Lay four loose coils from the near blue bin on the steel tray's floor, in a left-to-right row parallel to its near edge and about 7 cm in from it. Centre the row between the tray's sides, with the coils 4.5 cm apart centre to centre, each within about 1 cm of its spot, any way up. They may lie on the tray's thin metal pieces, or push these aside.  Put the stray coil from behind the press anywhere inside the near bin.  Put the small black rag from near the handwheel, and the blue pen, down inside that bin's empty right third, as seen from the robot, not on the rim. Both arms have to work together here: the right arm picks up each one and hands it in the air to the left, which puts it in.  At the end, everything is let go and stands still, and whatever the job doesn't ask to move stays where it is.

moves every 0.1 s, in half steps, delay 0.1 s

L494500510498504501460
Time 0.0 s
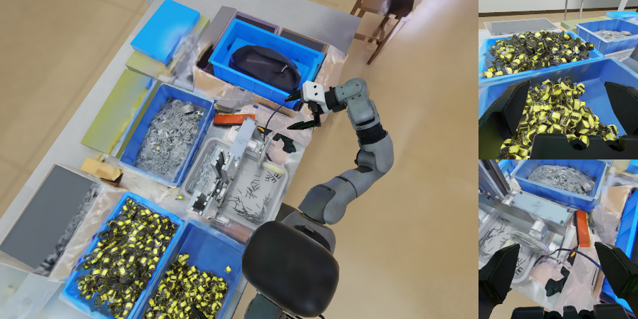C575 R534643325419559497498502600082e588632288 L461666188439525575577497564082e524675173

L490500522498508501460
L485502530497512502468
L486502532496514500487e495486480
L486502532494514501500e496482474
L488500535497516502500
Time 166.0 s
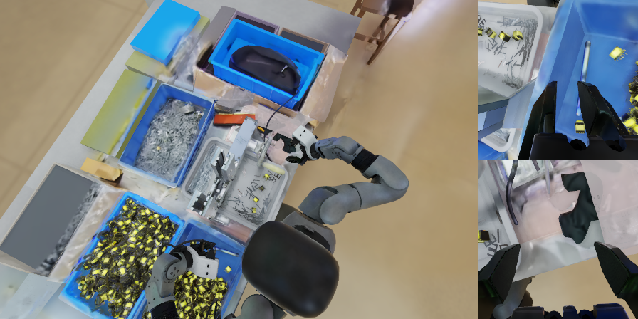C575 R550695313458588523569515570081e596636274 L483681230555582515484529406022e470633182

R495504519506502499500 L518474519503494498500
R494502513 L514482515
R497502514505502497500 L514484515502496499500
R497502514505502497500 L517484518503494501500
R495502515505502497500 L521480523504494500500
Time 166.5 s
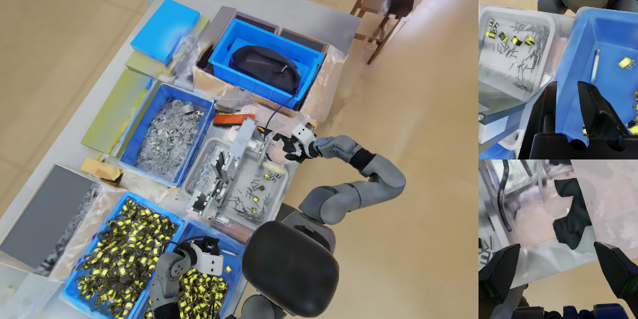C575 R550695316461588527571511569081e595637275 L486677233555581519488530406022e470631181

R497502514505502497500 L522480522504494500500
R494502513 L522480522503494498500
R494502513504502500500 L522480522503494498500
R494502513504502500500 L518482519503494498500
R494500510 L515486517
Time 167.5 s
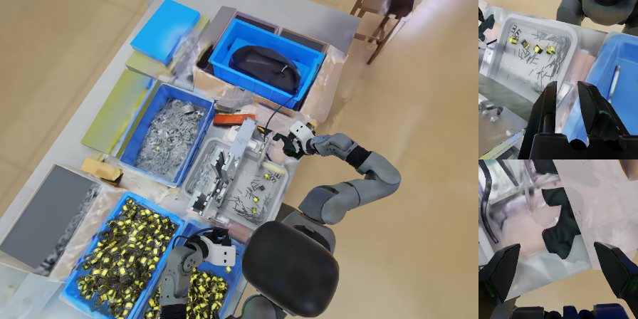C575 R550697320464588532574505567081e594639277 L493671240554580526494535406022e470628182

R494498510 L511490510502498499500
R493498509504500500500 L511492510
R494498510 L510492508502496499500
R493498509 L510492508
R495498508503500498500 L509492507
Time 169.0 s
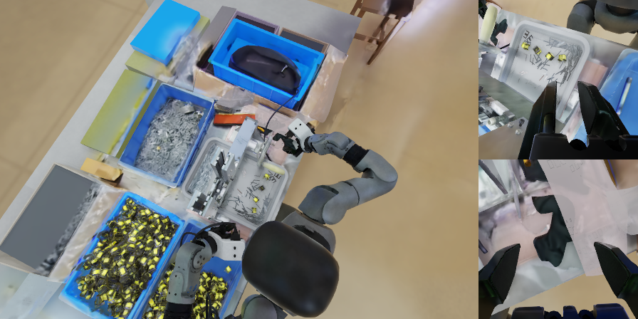C575 R550697324468587537575500566081e593640279 L498668244553579530498537407022e470626183

R494498501
R494498501
R494498501
R496498500
hold
hold
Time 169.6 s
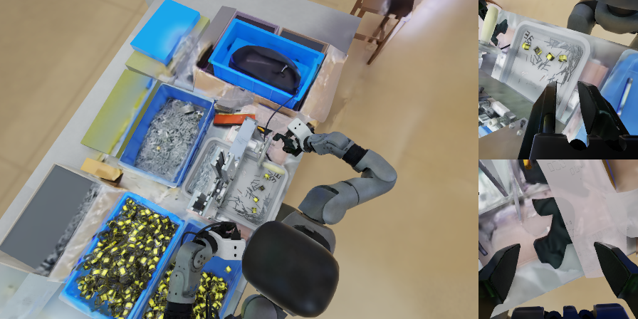C575 R550697324467587537575500566081e593641279 L498667245553579531498537407022e470626184

hold
R494516501
R492528502
R496536505
R503532505
R502526503
R502522503
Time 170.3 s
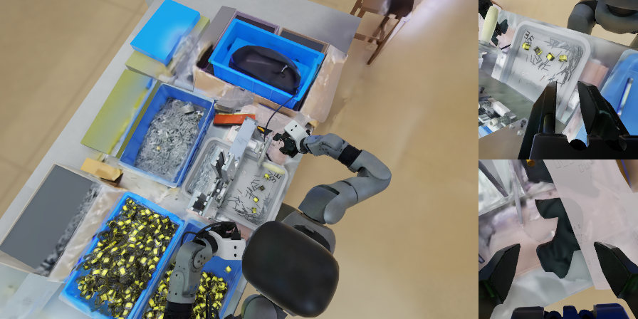C575 R547702324466587537575501566081e591644280 L498667245553579531498537407022e470626184

R504518502
R504516502
R501516502
R501512502
R504512502
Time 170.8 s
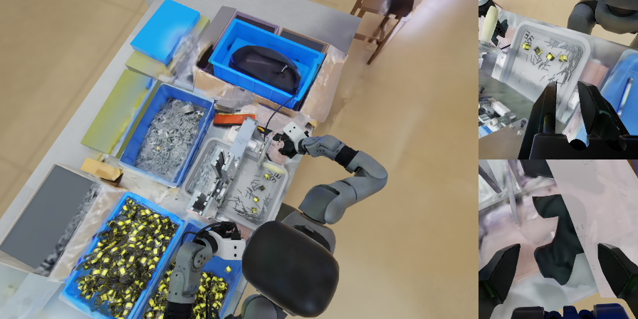C575 R547706325467587537575500566081e591645281 L498667245553579531498537407022e470626184

R504512502
R501510502
R503506501
R506504499
R506504499
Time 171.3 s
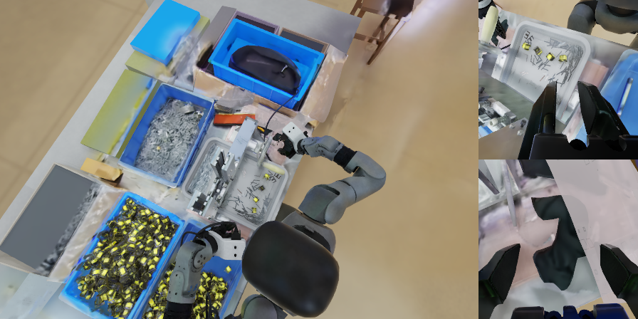C575 R547706325466586538575500566081e590646281 L498667245553579531498537407022e470626184

R506504499
R506504499
R506504499
R505504497
R505504497
R503504498
R503504498
R503504498
R503502498
R501502497
R501502497
R503504498
R503502498
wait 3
R502502499
R501502497500502500494
R501502497500502500494
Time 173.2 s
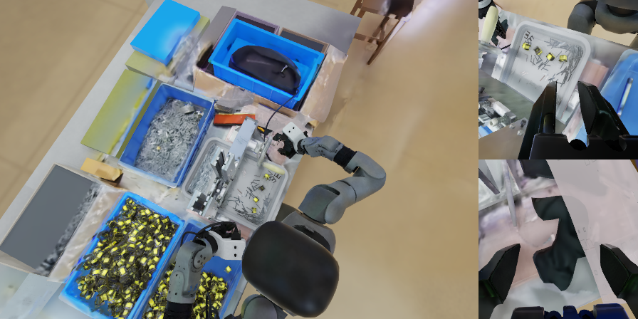C575 R546706325466586538575500566079e590646281 L498667245553579531498537407022e470626184

R502502496499502498487
R502504496499500498487
R503504498499500498487
R505504497499500498487
R505502497499500498487
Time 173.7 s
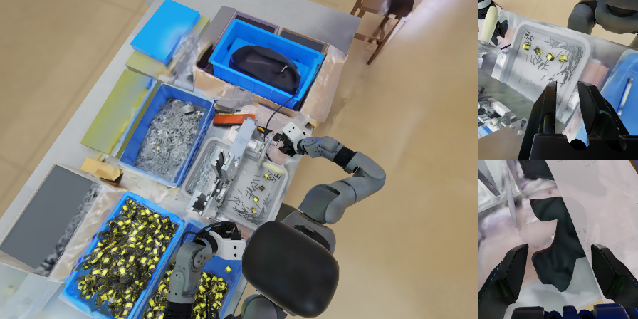C575 R546706325466586539575500566059e590647281 L498667245553579531498537407022e470626184

R503502498499500498487
R505502497499500498487
R505502497499500498494
R503502498499500498494
R518498494498502497494
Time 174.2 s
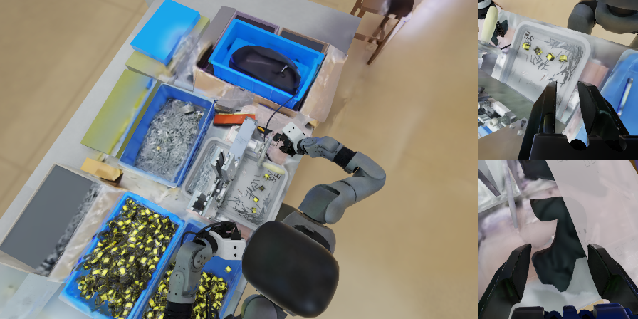C575 R546706325466586539575500566057e591646280 L498667245553579531498537407022e470626184

R527494491498502497504
R537448485
R536404483
R506410494503496510500
R469440511509494515500
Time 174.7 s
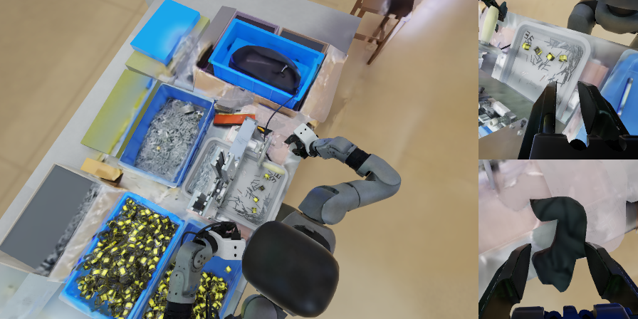C575 R558698321474590536577497564057e595639276 L498667245553579531498537407022e470626184

R468474512508494514500
R476484510506496510500
R478484511505498509500
R481486511505498509500
R484488508504498507500
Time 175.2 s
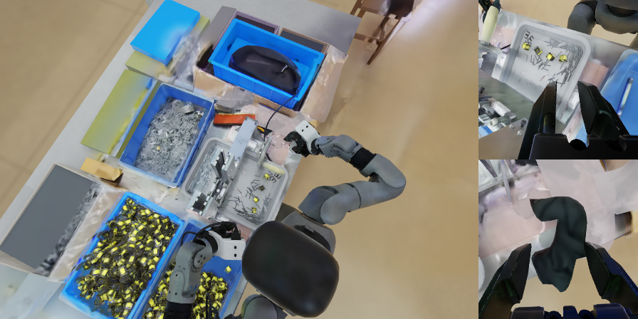C575 R556695322470588537576498565057e595636275 L498667245553579531498537407022e470626184

R489494504
R492496502
R497498502
hold
hold
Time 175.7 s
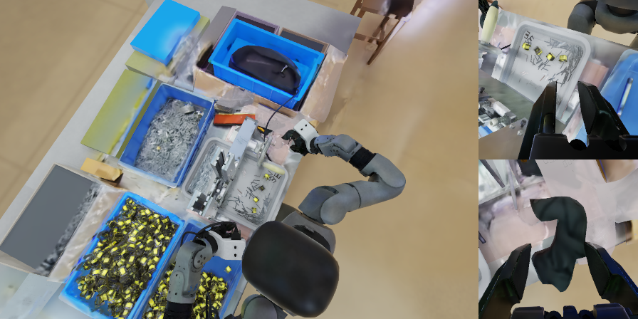C575 R554694322468587538575499566057e595635275 L498667245553579531498537407022e470626184

hold
R493476476492494510500
R486452453482488520500
R474434434477482528500
R465428433478480529500
R461426430478480529500
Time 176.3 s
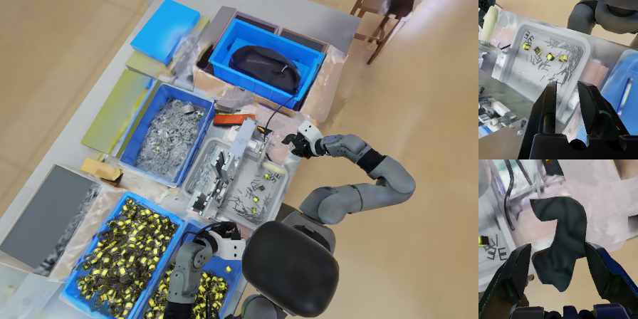C575 R551685313454585525569516571057e597630270 L498667245553579531498537407022e470626184

R461428428478480529500
R463428426479478531500
R465428425479478531500
R465436425478478529500
R463446426479478527500
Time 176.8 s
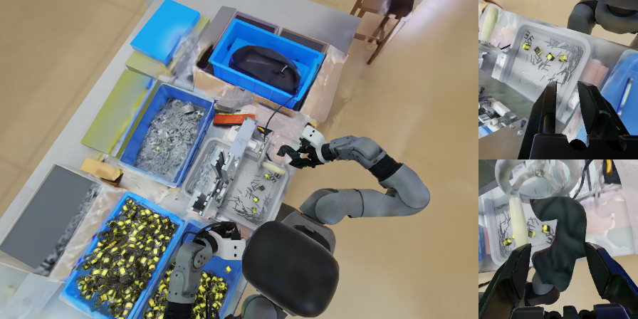C575 R544671299435576505552539576057e598624264 L498667245553579531498537407022e470626184

R475468450485486518500
R476474449482486517500
R474474441480484521500
R467476429477478523500
R466482427475476524500
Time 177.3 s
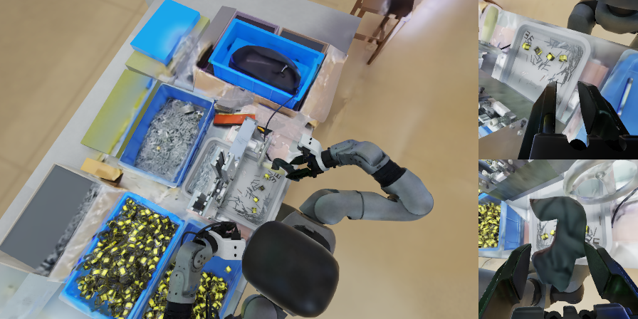C575 R537663285424563484531557576057e598624262 L498667245553579531498537407022e470626184

R461502428473476521500
R460516429473476516500
R458528430472476512500
R458534430472476507500
R470528446477482504500
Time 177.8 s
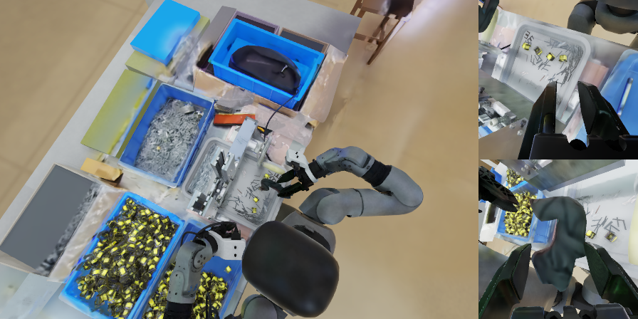C575 R527665270422548459508572569057e597631268 L498667245553579531498537407022e470626184

R472532445477482500500
R468536442478480499500
R472530449480482498500
R476532452481484495500e472522551
R479532457483486491500
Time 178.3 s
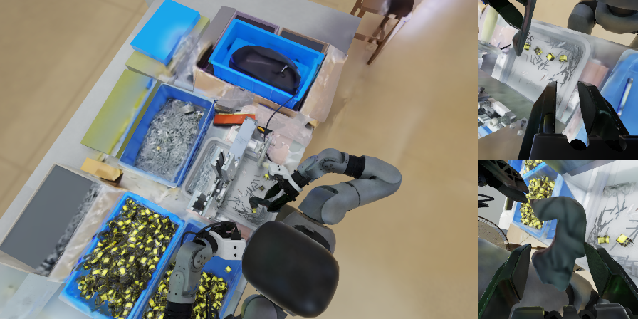C575 R520671260429542443497579561057e593639279 L498667245553579531498537407022e470626184

R478530455483486491500
R489520469486494492500
R493514469486494492500
R494512471489492493500
R492512470490490494500
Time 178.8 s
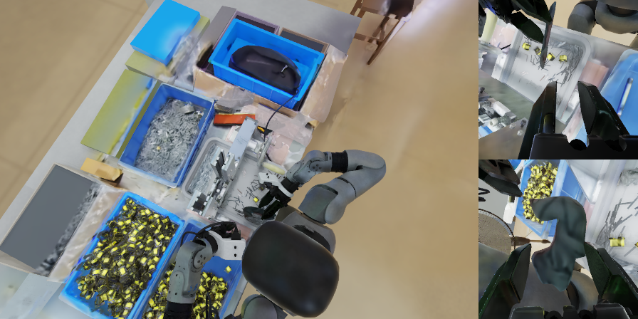C575 R516676255436541435495583556057e587643287 L498667245553579531498537407022e470626184

R495510473490492494500
R497508476490494494500
R499506479491494493500
R500506481492494495500
R499506479492494495500
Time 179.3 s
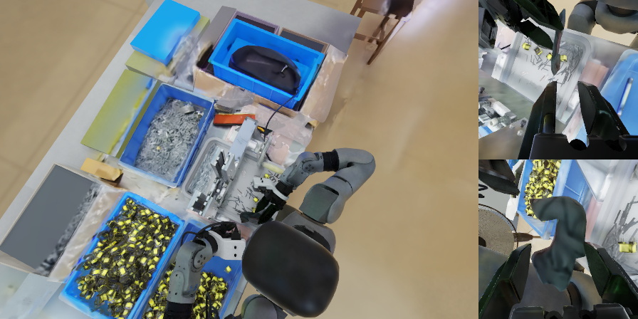C575 R515678252439540431495584554057e584646290 L498667245553579531498537407022e470626184

R499506479492494495500
R500504484493494497500
R503500486493496497500
R504500488495498496500
R504498491
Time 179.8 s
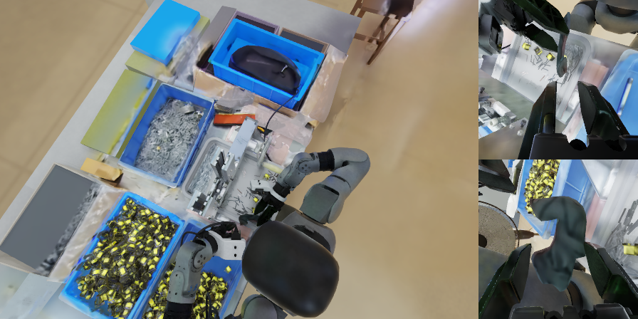C575 R514679250442540429495585552057e582648291 L498667245553579531498537407022e470626184

R504496491
R504496491
R504498491
R503498493
R500498496
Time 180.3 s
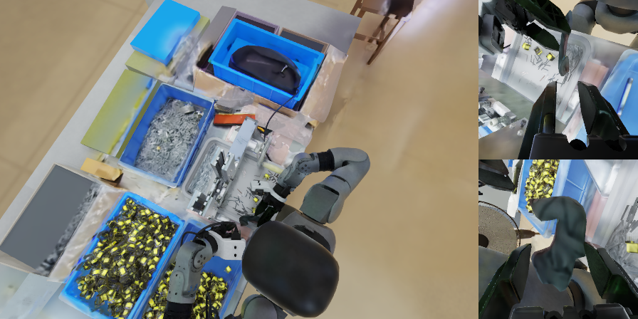C575 R514679249443540428496586551057e581648291 L498667245553579531498537407022e470626184

hold
hold
hold
hold
L507508503507502500518
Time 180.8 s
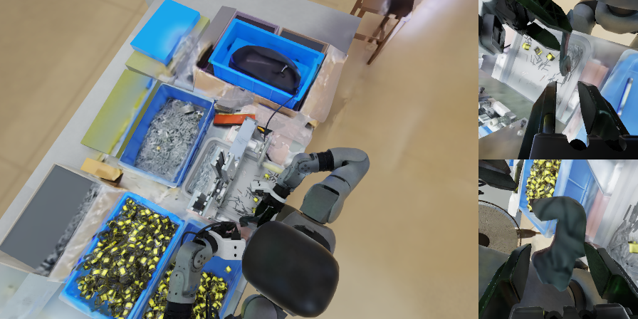C575 R514679249443539428496586551057e581648291 L498667245553579531498537407022e470626184

L512514504513504502518
L517520506515508502510
L516520504514508503500
L516520504511506503500
L514518503511506503500
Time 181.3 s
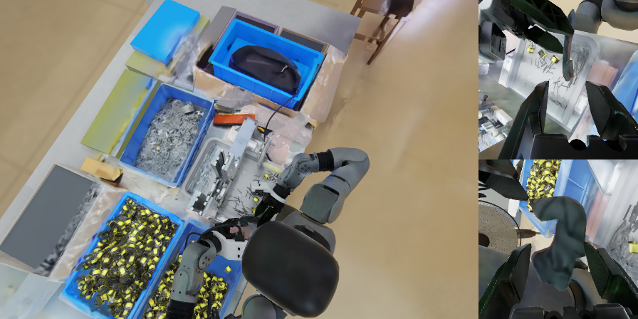C575 R514679249443539428496586551057e581648291 L501671246553577536494546412039e470628184

L513514502507506500500
L510514501
L510514501
L508514502
L507514503
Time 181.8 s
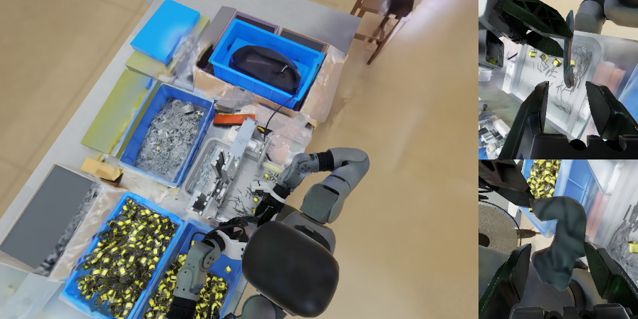C575 R514679249443539428496586551057e581648291 L503673247554575538491550414039e469630184

L508512502
L508512502
L507512500
L507512500
L507512500
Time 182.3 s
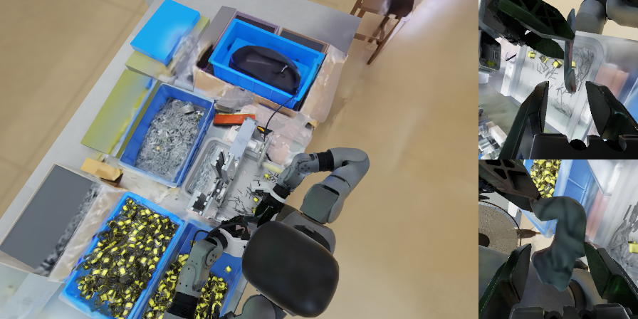C575 R514679249443539428496586551057e581648291 L504675248554575538491550414039e468631186

L507512500
L507512500
L507512500
L508512502
L505512501
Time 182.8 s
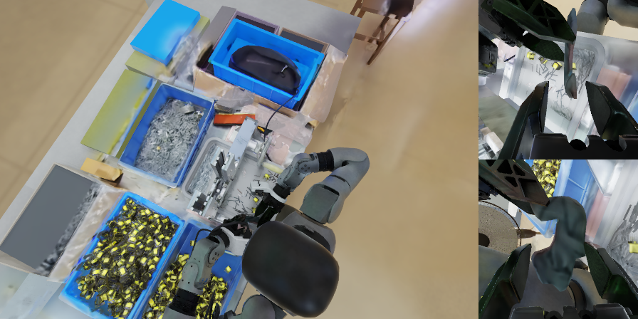C575 R514679249443539428496586551057e581648291 L506676249554575538492550414039e468632187

L504508500
L503506498
L502504499
L503504498
L502504496
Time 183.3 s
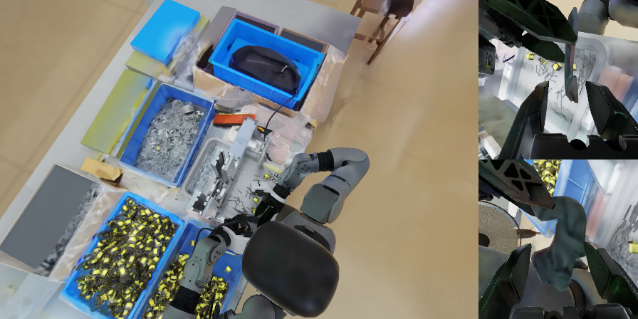C575 R514679249443539428496586551057e581648291 L506677250554575538492549414039e468632188

L501504497
hold
hold
hold
L500500500500500500492
L500500500500500500492
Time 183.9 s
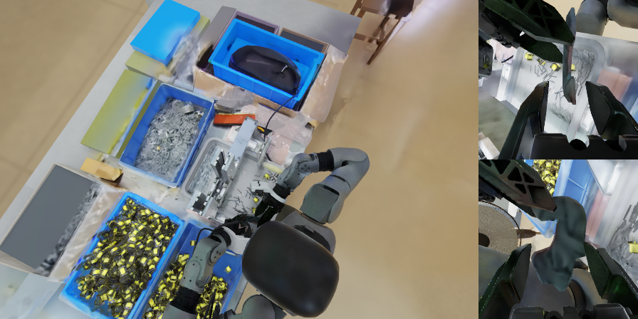C575 R514679249443539428496586551057e581648291 L506678249554575537492549413038e468632188

L500500500500500500484
L500500500500500500484
L500500500500500500484
L500500500500500500487
L500500500500500500490
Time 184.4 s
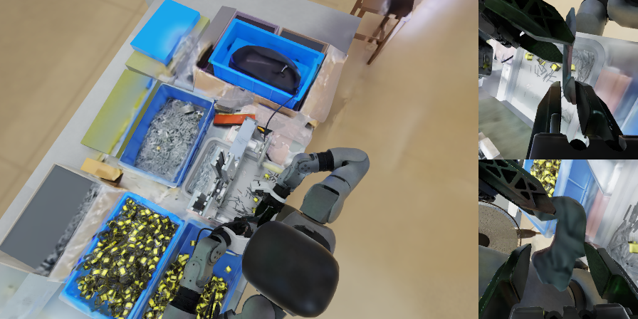C575 R514679249443539428496586551057e581648291 L506678249554575538492549413008e468632188

L500500500500500500493
hold
hold
hold
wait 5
R500500500501500502522
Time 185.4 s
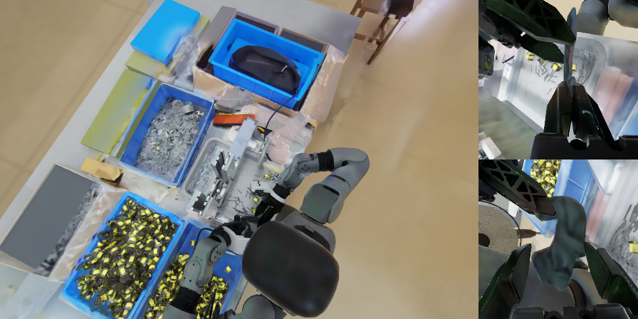C575 R514679249443539428496586551057e581648291 L506678250554575538491550414002e468632188

R500500500501500502522
R501500502501500502514
hold
hold
hold
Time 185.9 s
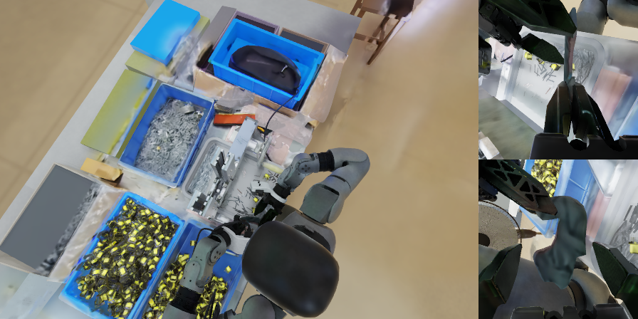C575 R514679249442539428495586551077e582648291 L506678249554576537491549413002e468632188

hold
R505498504 L493494492
R507496508501502502500 L484492484498500501499
R509494511 L476488479
R508492514505504504500 L476486479497502499499
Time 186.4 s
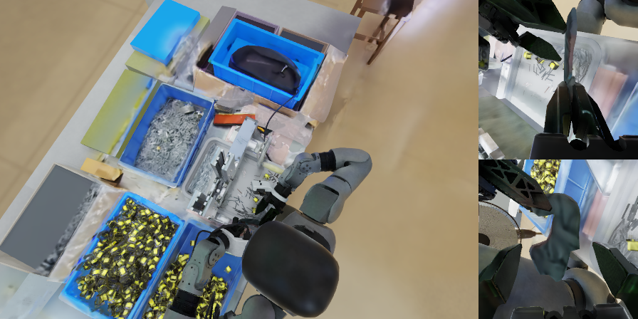C575 R515678250442539429496586551077e583647290 L505677247554576537491549413002e468632186

R506492515505504504500 L475484482
R506492515505504504500 L477484481498504501499
R506492515505502504500 L477484481
R506496510 L483488487
R505494509504502502500 L482490485498500501499
